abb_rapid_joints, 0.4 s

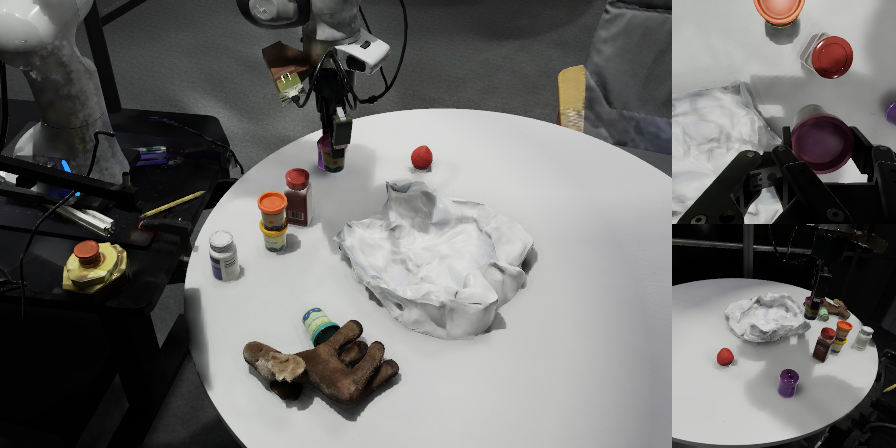R joints 9 -2 -3 -146 -2 146 -23, 452 51 178, 1 0 -100, -50 87 -1, 51. Camera 701 -905 906, -18 71 -68, 97 25 0
MoveAbsJ [9.2,-2.1,-2.8,-146.1,-1.7,145.6,-22.9], vmax, fine, tool0;
g_MoveTo 50.9;

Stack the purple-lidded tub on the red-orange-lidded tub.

MoveAbsJ [5.1,-15.1,-7.1,-156.7,-4.1,142.8,-29.2], vmax, fine, tool0;
g_MoveTo 10.7;
